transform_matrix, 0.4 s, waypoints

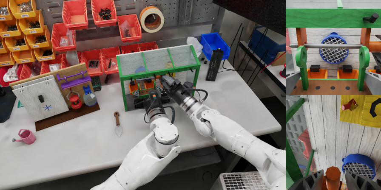R 659 -100 175, 76 59 28, 32 4 -95, 26. L 609 -37 149, 98 12 -14, 12 -99 0, 77. Camera -8 10 774, 69 -3 -73, -8 -100 -3
right matrix: 0.572 0.319 0.756 0.659 -0.805 0.044 0.591 -0.100 0.155 -0.947 0.282 0.175; gripper: 0.026
left matrix: 0.137 0.119 0.983 0.609 0.021 -0.993 0.117 -0.037 0.990 0.004 -0.139 0.149; gripper: 0.077

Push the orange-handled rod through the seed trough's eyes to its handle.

right matrix: 0.577 0.320 0.751 0.659 -0.801 0.041 0.597 -0.100 0.160 -0.946 0.281 0.176; gripper: 0.000
left matrix: 0.137 0.120 0.983 0.609 0.022 -0.993 0.118 -0.037 0.990 0.005 -0.139 0.149; gripper: 0.036
